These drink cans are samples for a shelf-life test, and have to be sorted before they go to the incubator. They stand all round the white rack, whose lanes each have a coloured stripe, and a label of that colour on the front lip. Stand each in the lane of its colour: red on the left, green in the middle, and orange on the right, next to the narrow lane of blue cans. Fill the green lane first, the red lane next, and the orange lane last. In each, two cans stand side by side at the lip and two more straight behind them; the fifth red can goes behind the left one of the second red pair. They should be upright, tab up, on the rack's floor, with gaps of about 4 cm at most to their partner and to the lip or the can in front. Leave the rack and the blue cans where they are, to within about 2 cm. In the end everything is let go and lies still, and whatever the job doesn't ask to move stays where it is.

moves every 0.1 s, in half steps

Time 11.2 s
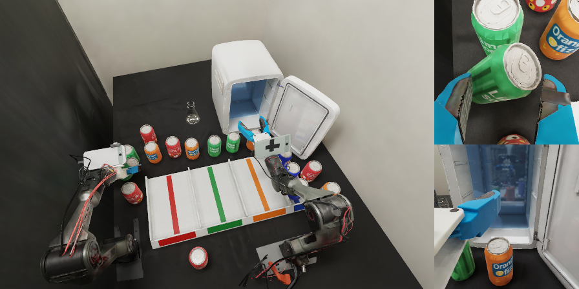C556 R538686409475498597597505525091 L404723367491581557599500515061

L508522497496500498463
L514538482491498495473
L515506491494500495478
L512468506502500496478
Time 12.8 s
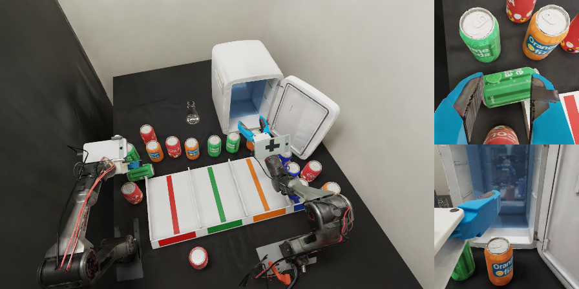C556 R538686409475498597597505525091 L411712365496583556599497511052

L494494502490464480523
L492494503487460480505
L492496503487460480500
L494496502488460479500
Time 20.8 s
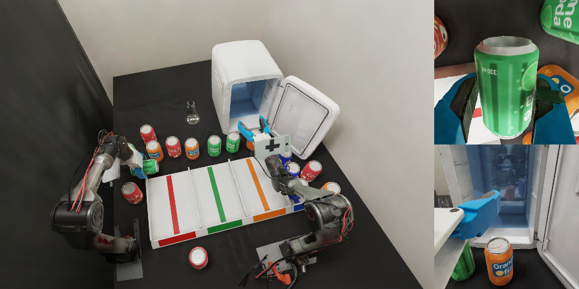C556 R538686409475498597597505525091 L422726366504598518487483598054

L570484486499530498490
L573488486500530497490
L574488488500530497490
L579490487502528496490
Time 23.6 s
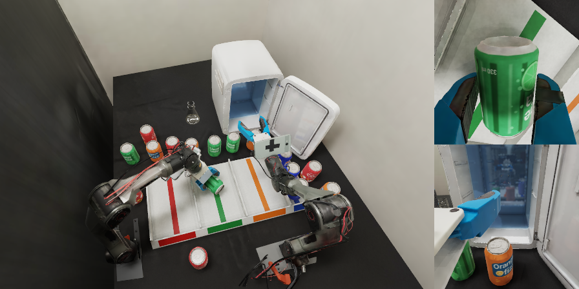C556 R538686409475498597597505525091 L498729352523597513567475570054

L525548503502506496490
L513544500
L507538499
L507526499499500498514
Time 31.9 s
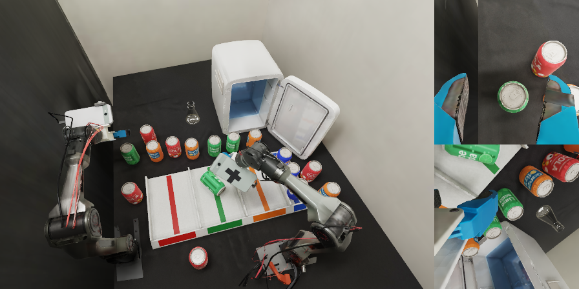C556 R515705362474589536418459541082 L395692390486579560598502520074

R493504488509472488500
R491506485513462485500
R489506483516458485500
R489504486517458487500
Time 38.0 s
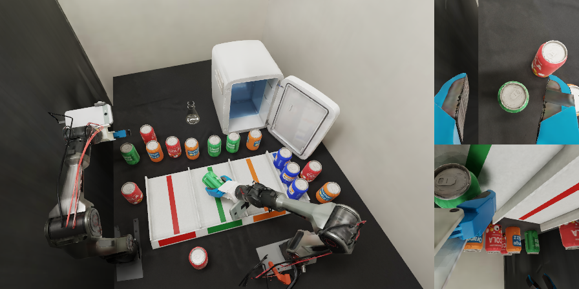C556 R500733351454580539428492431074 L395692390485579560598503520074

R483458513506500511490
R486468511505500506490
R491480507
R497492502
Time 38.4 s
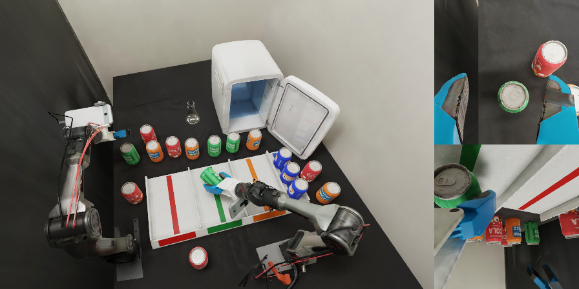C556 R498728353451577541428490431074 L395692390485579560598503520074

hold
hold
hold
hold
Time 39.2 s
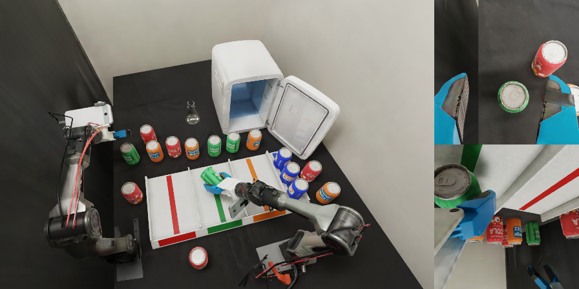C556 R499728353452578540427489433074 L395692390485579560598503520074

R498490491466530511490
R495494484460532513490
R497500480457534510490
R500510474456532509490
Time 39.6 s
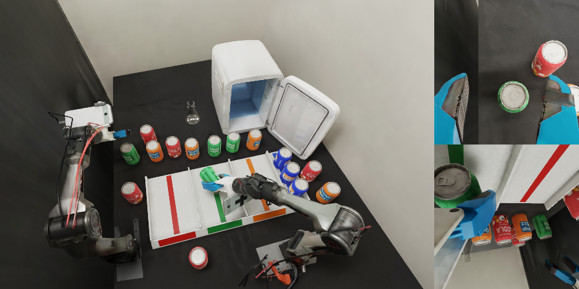C556 R497724351452581533419473449074 L395692390485579560598503520074

R502514473455532507490
R503514475455532507490
R503510475455532507490
R502508473455532507490
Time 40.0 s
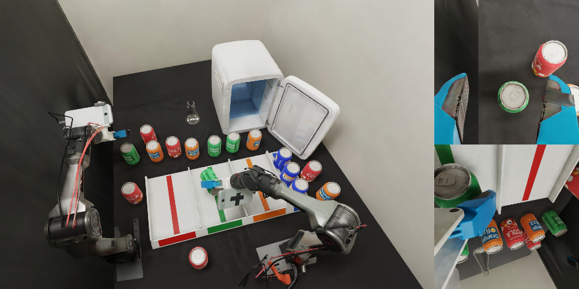C556 R496723348453585523413460471074 L395692390485579560598503520074

R501508472453532508490
R500508470452530507490
R498510468452530507490
R497508464452530507490
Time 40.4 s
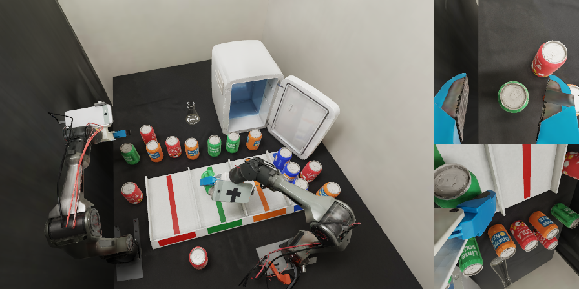C556 R496722345452587513412452496074 L395692390485579560598503520074

R498508461451530505490
R497508460451530505490
R497506460449530506490
R495506458449530506490
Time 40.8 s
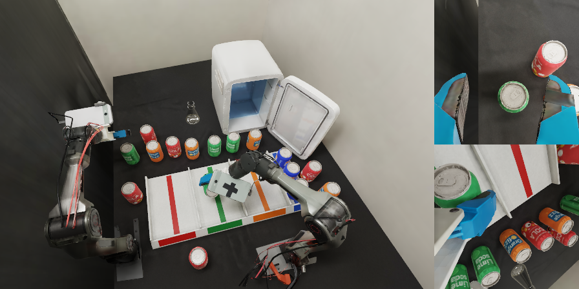C556 R495721342450587503416451521074 L395692390485579560598503520074

R494506456449530506490
R493506455449528506490
R493504455449528506490
R492504453448528508490
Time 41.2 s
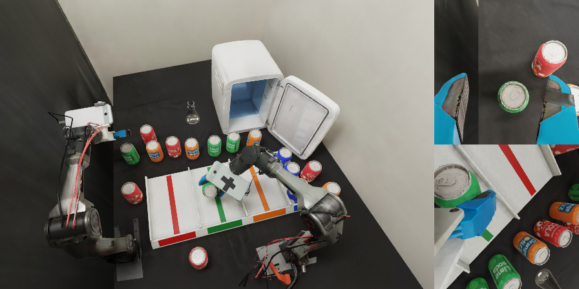C556 R494720339447584494423454545074 L395692390485579560598503520074

R490502452448530508490
R489500450446530506490
R490500447446528506490
R491502446446528506490
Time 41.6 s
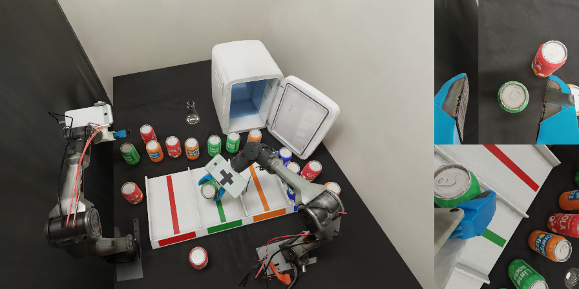C556 R493719337442581488435463566074 L395692390485579560598503520074

R492502443445530507490
R492504438444530506490
R491502436444530506490
R491498436445530507490
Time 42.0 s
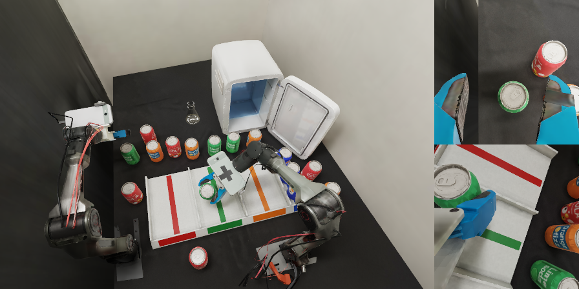C556 R492719333437576484450476583074 L395692390485579560598503520074

R489490440449530509490
R490486445455528510490
R488480451462524509490
R487478457467522510490
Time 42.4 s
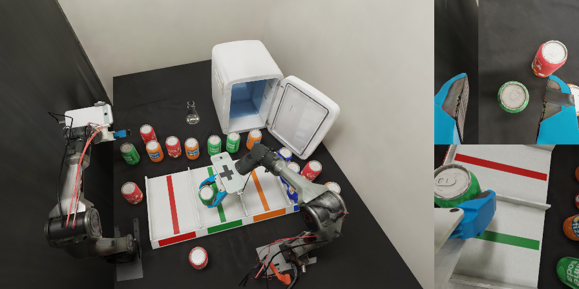C556 R491718329432571482464489592074 L395692390485579560598503520074

R487480457467522510490
R488482456467522510490
R488484456469520509490
R491486462475512507490
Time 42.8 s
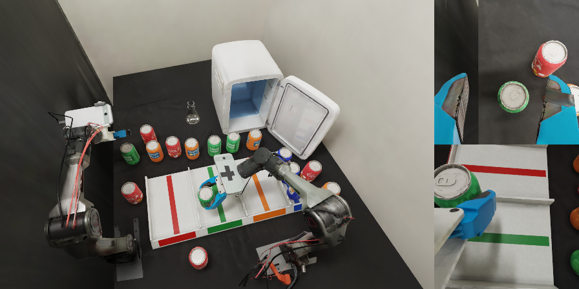C556 R490716327429569485475495597074 L395692390485579560598503520074

R491488466479506506490
R493490468482502506490
R493492468482500506490
R494492466482500506490
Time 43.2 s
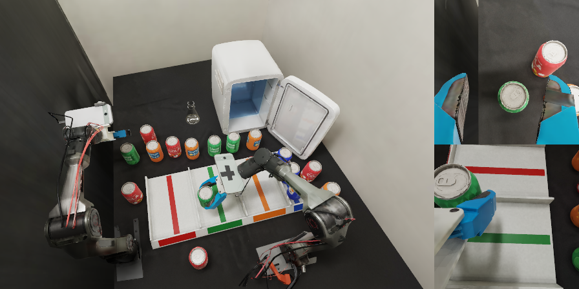C556 R490716327428568486477496597074 L395692390485579560598503520074

R494492466482500506490
R495494468485498504490
R496496475490498503490
R499498486494498502490
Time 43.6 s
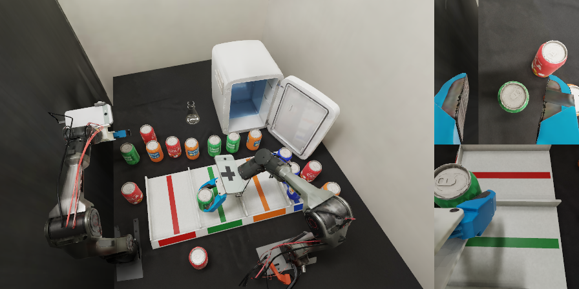C556 R489715324427565482477502597074 L395692390485579560598503520074

R499500493
hold
hold
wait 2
R496496485496514501490
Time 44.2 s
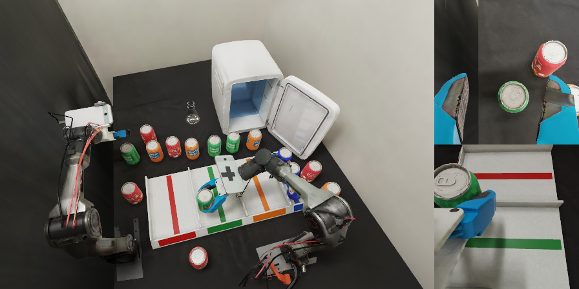C556 R489715323426565481478503597074 L395692390485579560598503520074

R492492471491530502490
R507512459491534505490
R518532458495530506490
R529550460498526507490
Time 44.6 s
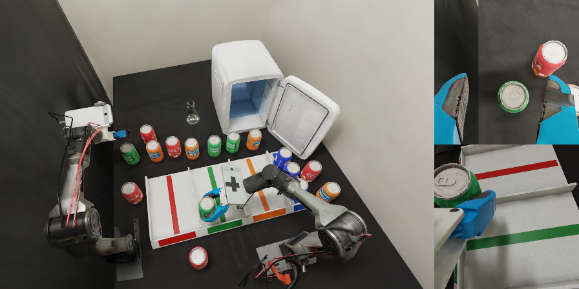C556 R491718315423563490494509599074 L395692390485579560598503520074

R519548482502516503490
R507540502505510504490
R501528514507504502490
R506536508505500496490
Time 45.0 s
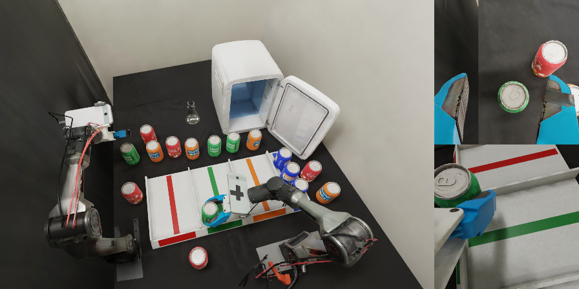C556 R493724314421561496500507600074 L395692390485579560598503520074

R511534501502498493514
R516532495501498492507
R514516492501496494500 L505514491
R516510488502496496500 L511530479502502499500
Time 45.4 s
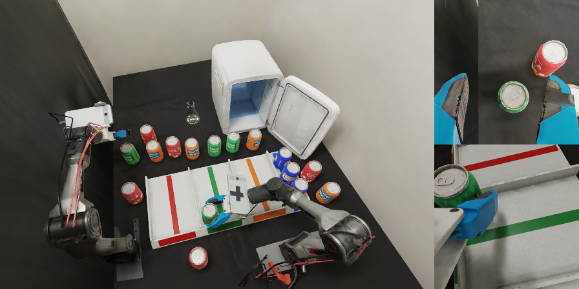C556 R493725314421561496500508600081 L395693389485579560598503520074

R528490494504496499500 L516552462
R540472499507498502500 L522560450500504497500
R547464502506498505500 L526560449502502496500
R541454504506498505500 L526550455504502495500
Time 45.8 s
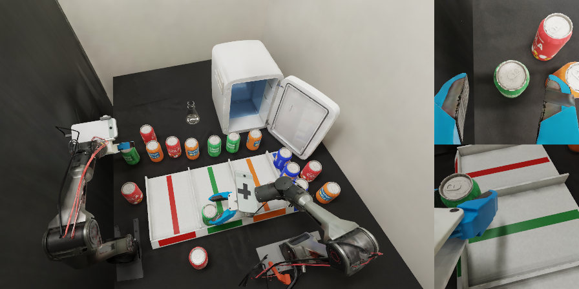C556 R497717316417556499501505600081 L397704381487580559598503518074

R532452505506498505500 L522540463504502495500
R523462507506498501500 L518526474504502495500
R509470505504498502508 L512510486
R501478504503498500508 L508500494
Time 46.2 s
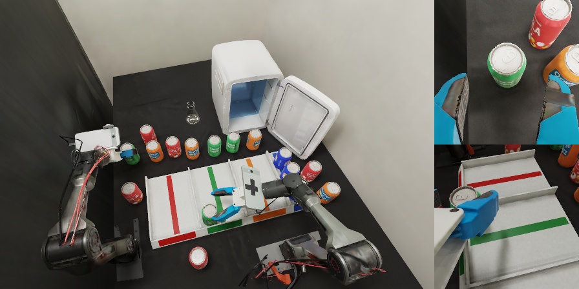C556 R499708317414551500501502600086 L400709378489580559599501517074

R495484504503498500500 L506496498
R495484506 L505496496
R495488504502500499500 L505498496
R496492501 L505498496
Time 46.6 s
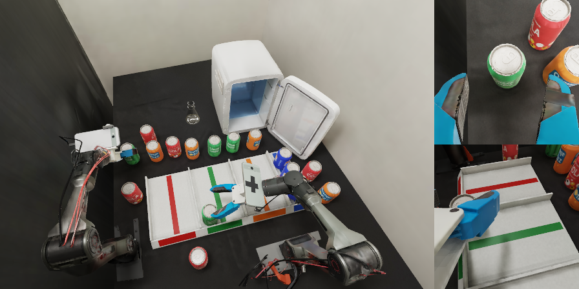C556 R497703319413549501502501600088 L400708378489579560599501517074

R494494499502498499500 L505498496
R494496499
R496496501502498499500
R496498501
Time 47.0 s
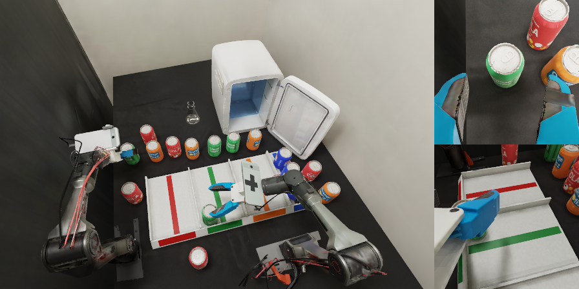C556 R496701319412548501502501600088 L400708377489579560598500517074

hold
R500508497
R503512498
R503512498
R503512498
R503512498
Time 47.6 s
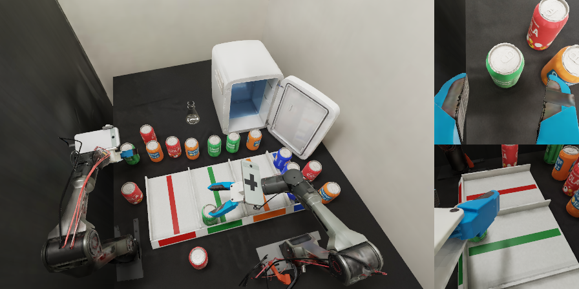C556 R495700319412547501502501600088 L400708377489579560598500517074

R504512499
R504512502
R504510502
R502508503
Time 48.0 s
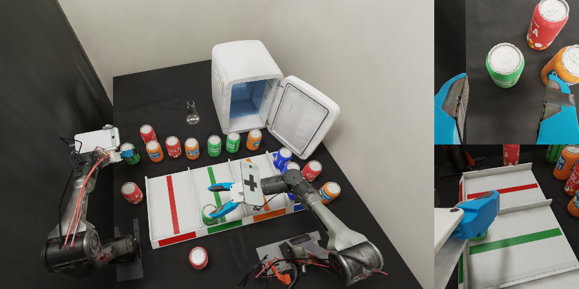C556 R496701318413548500501501600088 L400708377489579560598500517074

R502506503
R501504504
hold
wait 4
R513492517501512494500 L498520514
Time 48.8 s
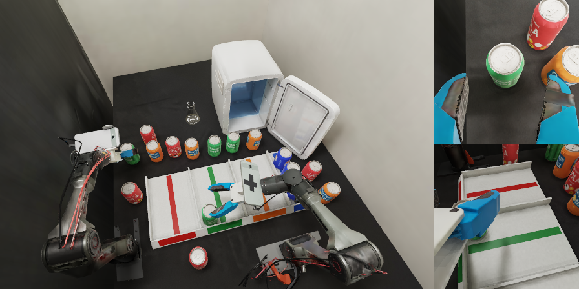C556 R496701319413549501502501600088 L400708377489579561598500517074

R527484535500522487500 L498540527499500498500
R536478550498532484500 L494554535
R540476555498534484500 L493562536
R544476557499538486500 L493562536
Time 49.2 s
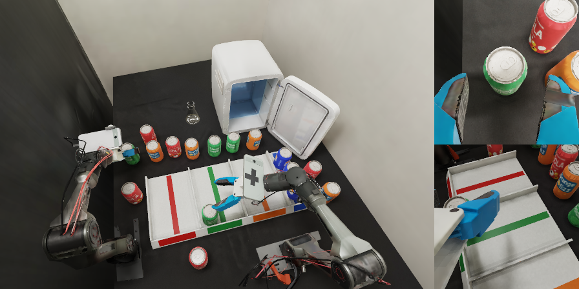C556 R501699326419557512516502599088 L399715382490579561598499518074

R547476560499538486500 L494558538
R547476560497540487500 L496552534
R548476562499540488500 L496546528
R548474562498540491500 L499538521
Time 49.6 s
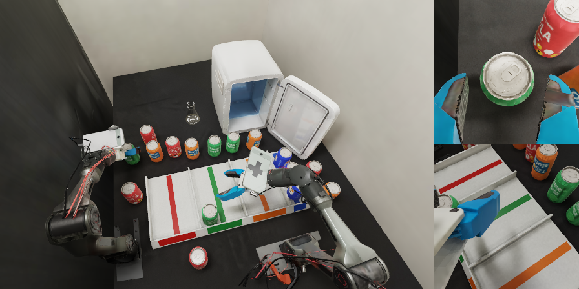C556 R508696335428564527537502593088 L398722388489579561598499518074

R547474557498540491500 L501532517
R547472557499540493500 L503526513
R548472559499540493500 L503522510
R547472557501540494500 L503518508497500500460
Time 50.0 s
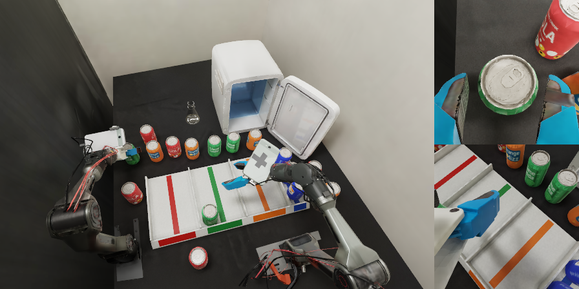C556 R515693344439569540556502583088 L397725389489579561598499518067

R544470557502540496500 L504514505497500500460
R545472558502538496500 L505510504497500500469
R545472558503538498500 L504510502497500500473
R543476555503536498500 L503480510503502500473
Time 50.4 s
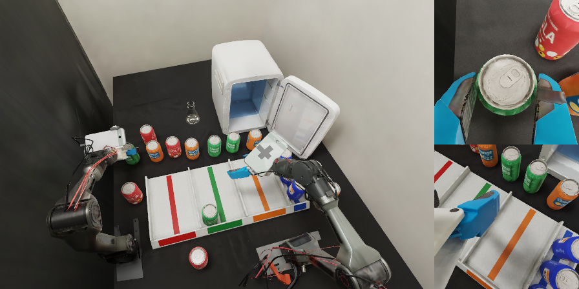C556 R523689353451570551572500569088 L397725390489579561598499519056

R539480551502534499500 L500452520507502502473
R534482544503528500500 L500438523511502504490
R532482541504526499500 L511428511511504504490
R528482539504522499500 L518422504512506503490
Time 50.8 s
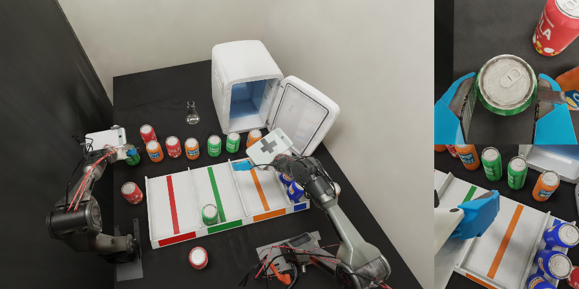C556 R528687359460571558582499557088 L399723388490580559599499517056

R527482538506520501500 L521418501512508503490
R522486531506516501500 L518428504512506503490
R519486528506516501500 L511438511512504503490
R518486527504514499500 L506446518512502503490
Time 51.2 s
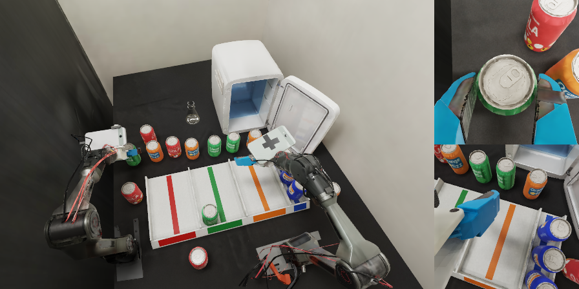C556 R531686363466571562587499549088 L402719385492580559599500514056

R517486525504512499500 L502452522512500503490
R513486523506510501500 L498452524514500502490
R513488520506510501500 L497450525514500502490
R513486520506510501500 L496450524515500503490
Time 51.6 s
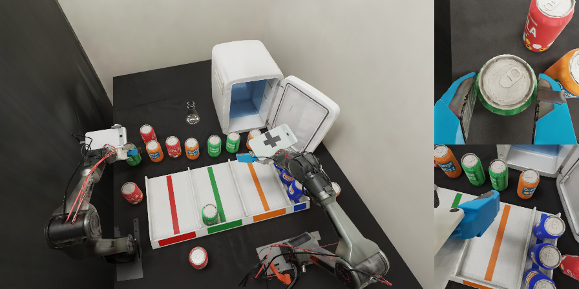C556 R534685366470570565590498543088 L402718386492580560599500514057

R512486521504510499500 L496456521512500503490
R508488517504506499500 L497472515508500501490
R504490512 L499486511
R502492506 L499494506
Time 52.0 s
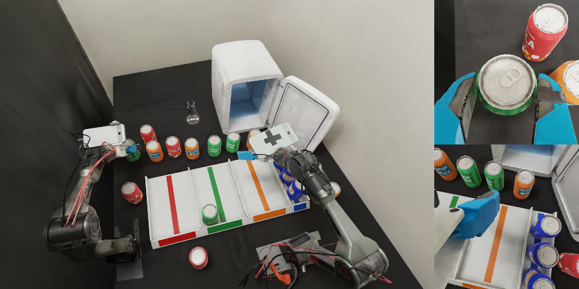C556 R535685367473570566591497540088 L402714387491577563599500513057

R502492506 L500498503
R502494506
R502494506
R501494504
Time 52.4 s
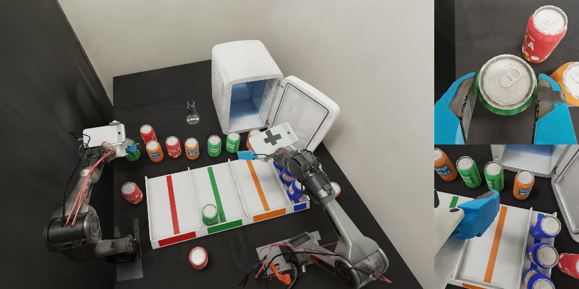C556 R535684368473570566591497540088 L402713388491577563599500513057

R501494504
R500496503
hold
hold
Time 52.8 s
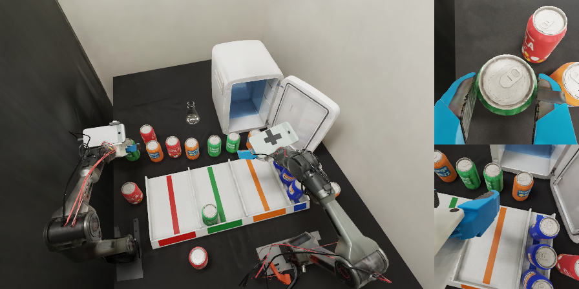C556 R535684368473569567591497540088 L402713388491577563599500513057

hold
hold
L517494477497506500490
L534486453496510501490
L533490451494510499490
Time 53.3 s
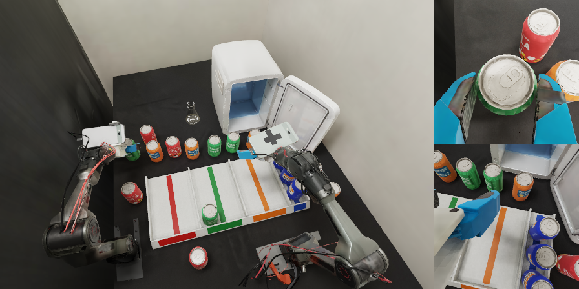C556 R535684368473569567591497540088 L404710386492576565599501511057

L547500443490514500490
L557508436487518500490
L569506429486522498490
L553510444489516499490
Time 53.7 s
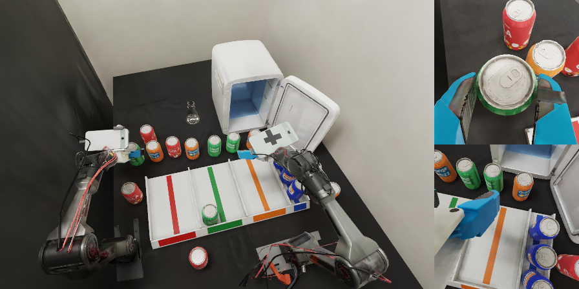C556 R535684368473569567591497540088 L412707378498577563600501502057

L558510450489518499490
L566510451489520499490
L580510446489524499490
L560514456492518499490
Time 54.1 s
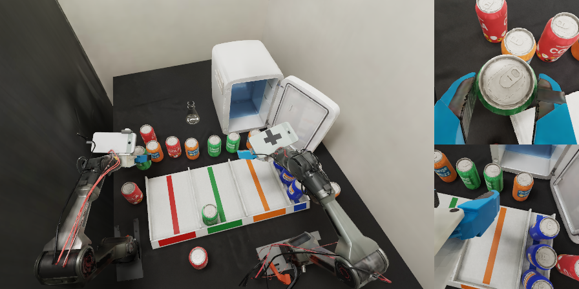C556 R535684368473569567591497540088 L422706372505578562600501491057

L561516458492518499490
L568516457492520499490
L580514453492524499490
L584516452490526500490
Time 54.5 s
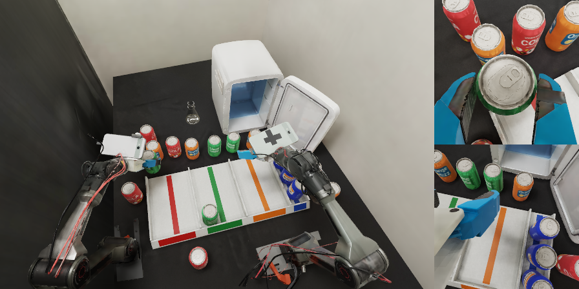C556 R535684368473569567591497540088 L434705367513578561598500478057

L583518453490528500490
L578518454491526502490
L578518457492528503490
L582516459494528502490
